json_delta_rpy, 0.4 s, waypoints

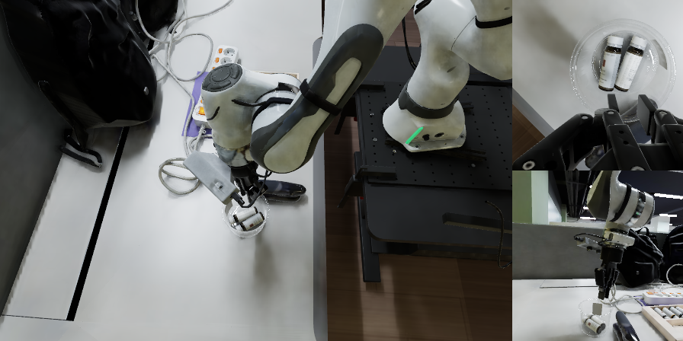R 429 266 119, -12 18 -98, 70 -68 -21, 25. Camera 383 585 875, 4 -45 -89, -100 -7 -1

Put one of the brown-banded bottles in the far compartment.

{"arm": {"position": {"x": 7.0, "y": 18.2, "z": -13.7}, "rotation": {"roll": -1.6, "pitch": 1.2, "yaw": -8.7}}}
